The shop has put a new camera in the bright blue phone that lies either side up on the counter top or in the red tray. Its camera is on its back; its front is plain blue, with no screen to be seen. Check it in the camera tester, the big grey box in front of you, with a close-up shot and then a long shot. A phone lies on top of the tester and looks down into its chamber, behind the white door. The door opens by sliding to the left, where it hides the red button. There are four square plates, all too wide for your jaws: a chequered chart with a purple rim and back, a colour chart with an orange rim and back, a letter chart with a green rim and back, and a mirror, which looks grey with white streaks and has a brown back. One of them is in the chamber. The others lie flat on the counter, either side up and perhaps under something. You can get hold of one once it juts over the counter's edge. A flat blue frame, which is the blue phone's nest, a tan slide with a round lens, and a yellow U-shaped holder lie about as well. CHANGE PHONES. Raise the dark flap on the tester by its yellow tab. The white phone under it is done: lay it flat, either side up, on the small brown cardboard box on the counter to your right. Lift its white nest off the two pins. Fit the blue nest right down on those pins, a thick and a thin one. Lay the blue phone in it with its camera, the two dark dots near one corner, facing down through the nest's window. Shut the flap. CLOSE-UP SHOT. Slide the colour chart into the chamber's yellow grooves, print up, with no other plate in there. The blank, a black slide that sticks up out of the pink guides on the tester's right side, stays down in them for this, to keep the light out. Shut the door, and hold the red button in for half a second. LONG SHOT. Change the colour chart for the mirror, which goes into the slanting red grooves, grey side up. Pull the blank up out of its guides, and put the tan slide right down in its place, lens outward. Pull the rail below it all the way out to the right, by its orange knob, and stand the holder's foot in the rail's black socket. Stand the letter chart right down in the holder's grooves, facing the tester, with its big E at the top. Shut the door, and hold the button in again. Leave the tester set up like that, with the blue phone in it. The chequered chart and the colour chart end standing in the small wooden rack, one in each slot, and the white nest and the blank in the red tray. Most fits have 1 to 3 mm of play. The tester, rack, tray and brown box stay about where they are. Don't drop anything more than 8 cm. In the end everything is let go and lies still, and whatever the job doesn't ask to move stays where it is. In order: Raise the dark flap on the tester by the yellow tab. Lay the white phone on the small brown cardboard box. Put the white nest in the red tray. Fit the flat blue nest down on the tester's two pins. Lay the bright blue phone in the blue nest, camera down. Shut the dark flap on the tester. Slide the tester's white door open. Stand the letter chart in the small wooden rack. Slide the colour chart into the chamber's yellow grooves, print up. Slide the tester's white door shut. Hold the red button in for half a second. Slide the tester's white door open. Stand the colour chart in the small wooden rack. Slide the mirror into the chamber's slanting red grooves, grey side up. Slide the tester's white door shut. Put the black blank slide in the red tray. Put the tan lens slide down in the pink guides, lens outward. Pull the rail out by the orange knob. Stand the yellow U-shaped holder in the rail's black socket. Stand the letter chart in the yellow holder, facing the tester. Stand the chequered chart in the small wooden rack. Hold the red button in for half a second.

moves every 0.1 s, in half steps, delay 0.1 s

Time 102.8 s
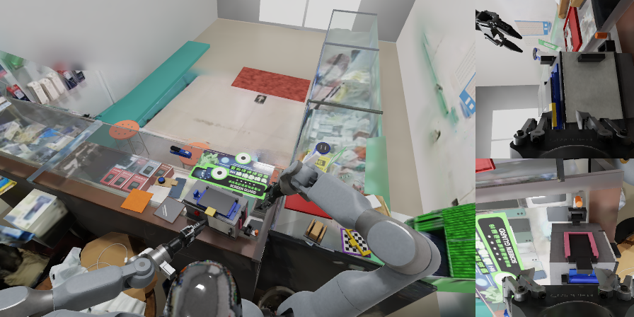C548 R526732399456587523456501410086e592632303 L471749379570518569488598487050e346694288

L531532490503510496505
L529530492503510496516
L535526490505512495516
L533528490506512497511
L526520495506508497500
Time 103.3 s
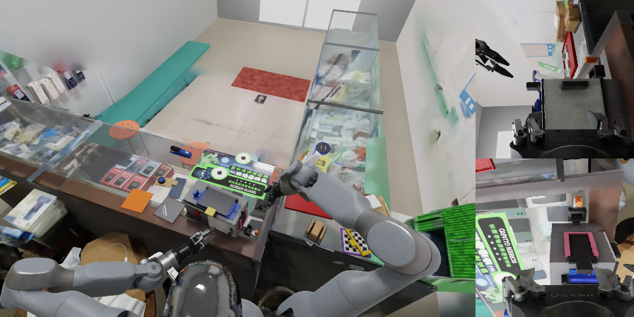C548 R526732399456587523456501410086e592632303 L480759375578514562490599490069e351693306

L522514497504506498500
L512504499
L510500499504504498500
L512500499503504496500
L512504499
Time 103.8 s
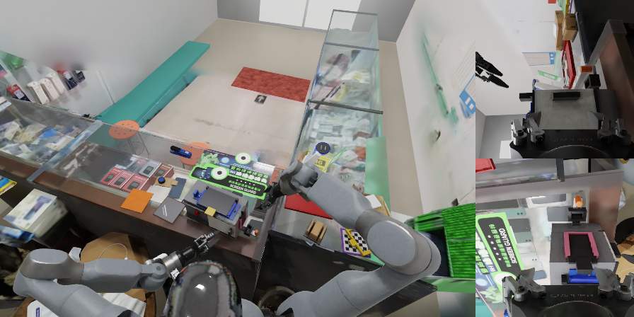C548 R526732399456587523456501410086e592632303 L484762374580512559491599492069e355695313

L510502499504502498500
L510498499
L508498501502504498500e513492521
L510498499e513490523
L506500501504502500500
